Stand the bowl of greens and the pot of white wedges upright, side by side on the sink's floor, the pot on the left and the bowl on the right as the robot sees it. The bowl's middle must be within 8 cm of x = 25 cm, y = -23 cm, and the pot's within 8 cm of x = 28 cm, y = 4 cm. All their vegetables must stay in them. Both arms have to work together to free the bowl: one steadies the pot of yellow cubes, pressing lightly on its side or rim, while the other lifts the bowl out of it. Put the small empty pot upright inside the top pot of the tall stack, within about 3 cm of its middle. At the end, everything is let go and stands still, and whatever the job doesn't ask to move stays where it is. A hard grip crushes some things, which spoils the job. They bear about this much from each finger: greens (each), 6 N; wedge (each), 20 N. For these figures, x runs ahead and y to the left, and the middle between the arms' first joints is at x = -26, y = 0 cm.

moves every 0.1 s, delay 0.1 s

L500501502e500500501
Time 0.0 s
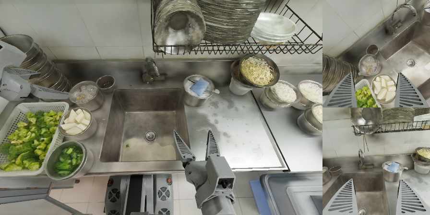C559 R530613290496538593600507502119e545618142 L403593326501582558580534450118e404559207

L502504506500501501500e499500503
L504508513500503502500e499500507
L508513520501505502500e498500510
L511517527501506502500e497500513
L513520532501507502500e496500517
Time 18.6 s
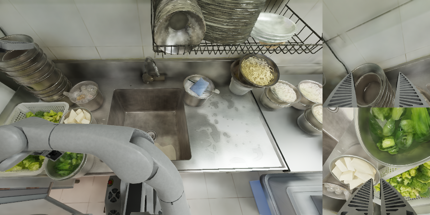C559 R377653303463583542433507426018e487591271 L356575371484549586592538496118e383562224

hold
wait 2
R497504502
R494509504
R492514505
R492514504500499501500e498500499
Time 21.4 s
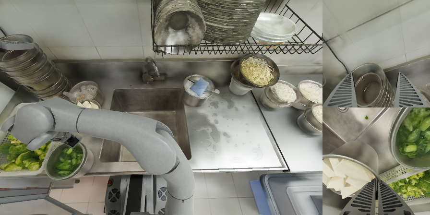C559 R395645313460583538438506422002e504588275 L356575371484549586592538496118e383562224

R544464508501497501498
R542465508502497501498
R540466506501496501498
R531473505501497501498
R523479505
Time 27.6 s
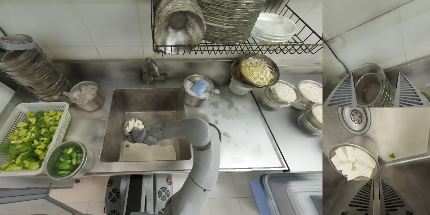C559 R440735329448581527468511406015e548611283 L356575371484549586592538496118e383562224

R506497504
R504502500
R504502499
R504502500
R504502500
R503501500
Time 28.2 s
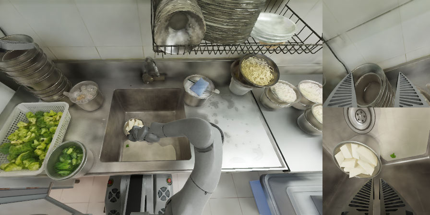C559 R442734330449581527468512406015e548610282 L356575371484549586592538496118e383562224

hold
hold
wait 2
L511504500499502501500e502499500
L542515498495508505500e509497499
L582533493489516510500e520495498
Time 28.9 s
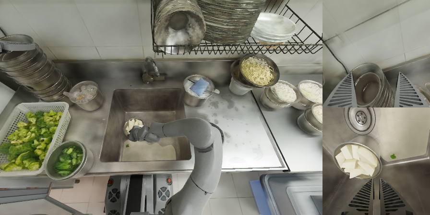C559 R442734330449582527468512406015e548609282 L363578371487551585591540490118e386562223

L610556481483522516500e529494498
L623582463477525520500e537494498
L619605441472527524500e542495498
L564568459482515516500e527498499
L550576446480514519500e529499499
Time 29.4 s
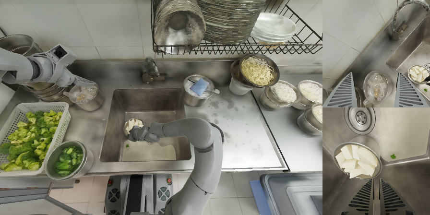C559 R442734330449582527468512406015e548609282 L417614354499577564563550441118e401559222

L554606412471520528500e540501496
L532578435479514519500e528501497
L506571431480511521500e527503496
L495585401473514530500e536505493
L475585387470514535500e541508493
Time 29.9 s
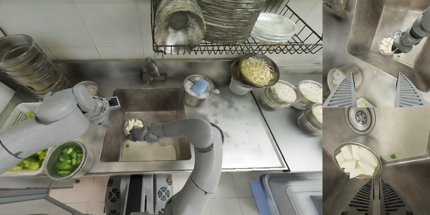C559 R442734330449582527468512406015e548609282 L434657312476593527523533408118e416560220

L456561401474510533500e536509494
L452538419479507529500e530509496
L458520442485504522500e522508497
L473509467492502514500e514505498
L488503488497501506500e506503500
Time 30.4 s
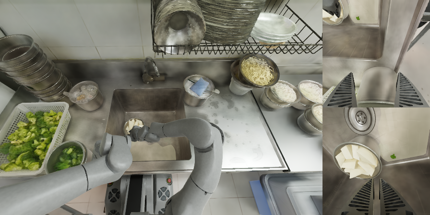C559 R442734330449582527468512406015e548609282 L416676274440580501503504400118e429564218

L496500498
hold
hold
hold
R499490501500497500500
R498479502500494500500
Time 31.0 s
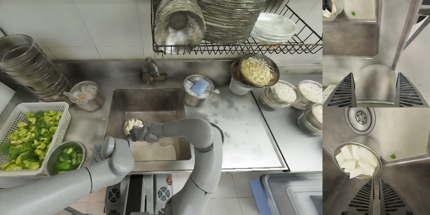C559 R442733329449582526469511405015e549608281 L415676273439579501503504400118e430564218

R497461506501490501500
R496449507501486501500
R493442508501486501500
R490440507501487500500
R486442503499490500500
